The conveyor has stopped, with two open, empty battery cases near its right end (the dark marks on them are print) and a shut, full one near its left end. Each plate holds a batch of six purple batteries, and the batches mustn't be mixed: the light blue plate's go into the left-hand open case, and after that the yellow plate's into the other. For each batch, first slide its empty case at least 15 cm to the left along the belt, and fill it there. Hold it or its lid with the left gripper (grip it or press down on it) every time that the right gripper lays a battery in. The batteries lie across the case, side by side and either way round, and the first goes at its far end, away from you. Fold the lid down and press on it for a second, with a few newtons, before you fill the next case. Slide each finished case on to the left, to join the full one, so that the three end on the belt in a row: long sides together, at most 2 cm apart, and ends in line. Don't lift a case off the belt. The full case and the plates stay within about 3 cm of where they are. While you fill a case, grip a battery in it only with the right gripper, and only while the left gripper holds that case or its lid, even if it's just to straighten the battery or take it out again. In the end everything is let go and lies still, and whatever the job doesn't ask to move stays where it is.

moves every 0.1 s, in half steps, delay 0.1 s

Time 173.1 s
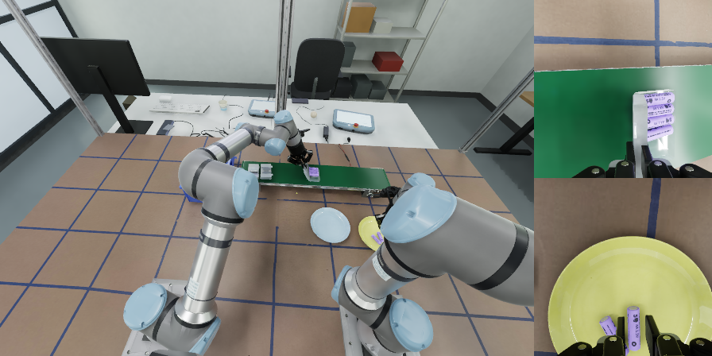C549 R632719372499600500600501508021 L550702447542591497590458495009

R502500496
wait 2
R502510496
R504520496504500500500
R504532496
R504540494506500502500
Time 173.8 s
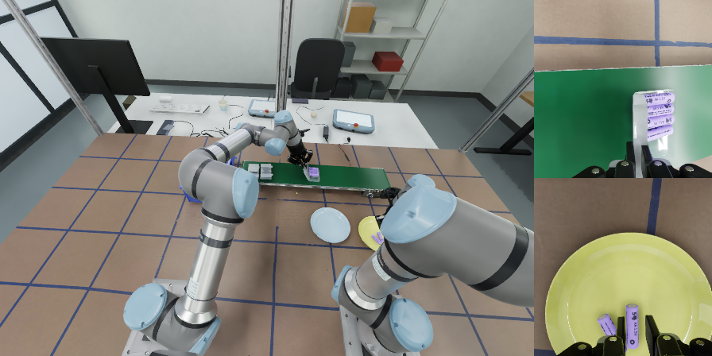C549 R633719371500600500600500509021 L550702447542591497590458495009

R502544496
R500546498
R498544500
R498540500
R498534500
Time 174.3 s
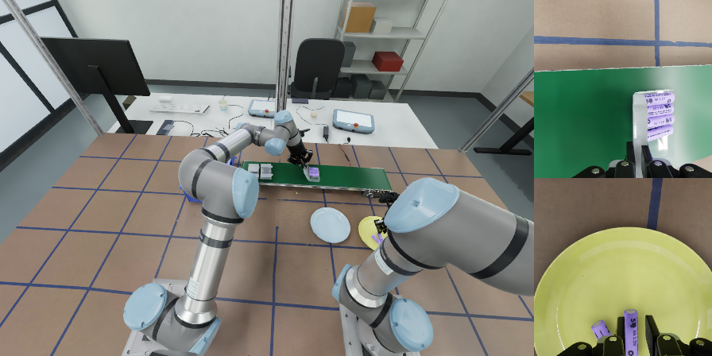C549 R633726371500600503600500509021 L550702447542591497590458495009

R498530502
R498522502
R498518502
R498512502500500500479
R498510502500500500479
